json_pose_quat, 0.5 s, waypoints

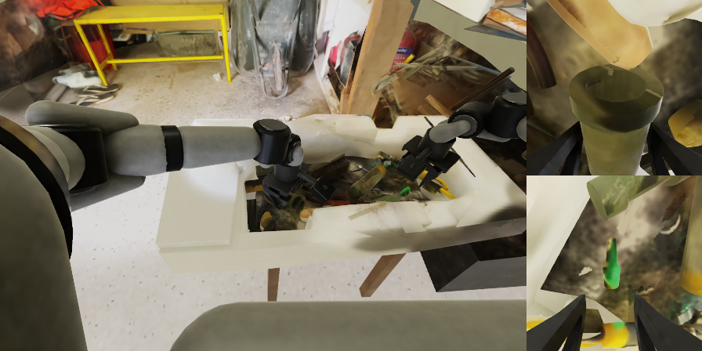R 505 -319 -122, 0 0 -100, 78 63 0, 37. L 468 7 -152, -1 1 -100, -82 58 1, 51. Base. Camera 64 59 352, 69 0 -72, -1 -100 0
{"right": {"position": [0.505, -0.319, -0.122], "rotation": [0.002, 0.430, 0.903, 0.000], "gripper": 0.037}, "left": {"position": [0.468, 0.007, -0.152], "rotation": [0.000, 0.460, -0.888, -0.005], "gripper": 0.051}, "base": [0.000, 0.000, 0.000]}

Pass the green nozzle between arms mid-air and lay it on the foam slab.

{"right": {"position": [0.507, -0.321, -0.126], "rotation": [0.005, 0.432, 0.902, 0.001], "gripper": 0.038}, "left": {"position": [0.462, 0.005, -0.138], "rotation": [0.000, 0.463, -0.886, -0.006], "gripper": 0.046}}
